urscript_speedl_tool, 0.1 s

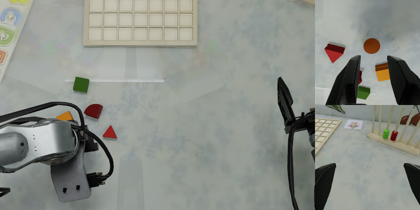R 241 576 117, -16 32 94, 99 1 17, 82. L -146 646 18, -3 100 2, -98 -3 -18, 32. Camera 686, 0 99 13, 100 0 0

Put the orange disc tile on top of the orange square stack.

speedl(in_tool([0.000, 0.000, 0.000, 0.00, 0.00, 0.00]), a=5) # right
rq_move(0) # right
speedl(in_tool([-0.002, -0.004, 0.033, 0.04, -0.06, -0.32]), a=5) # left
rq_move(160) # left
